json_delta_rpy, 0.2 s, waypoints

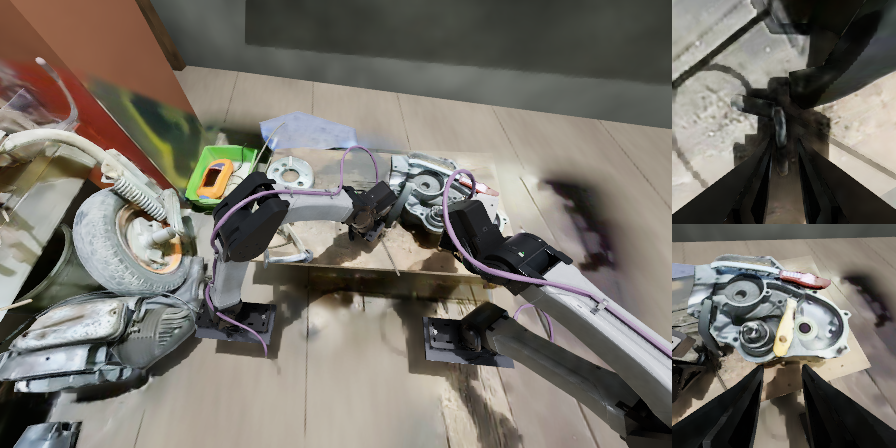R 220 -263 178, 69 -19 -70, -26 -97 1, 38. L 290 -50 17, 27 -19 -94, -58 -82 0, 26. Camera -81 -17 720, 48 9 -87, 9 -99 -5

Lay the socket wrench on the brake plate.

{"right": {"position": {"x": 0.0, "y": 0.0, "z": -0.1}, "rotation": {"roll": 0.0, "pitch": -0.1, "yaw": 0.0}}, "left": {"position": {"x": -1.5, "y": 4.5, "z": -4.8}, "rotation": {"roll": 0.3, "pitch": 0.0, "yaw": 1.1}}}
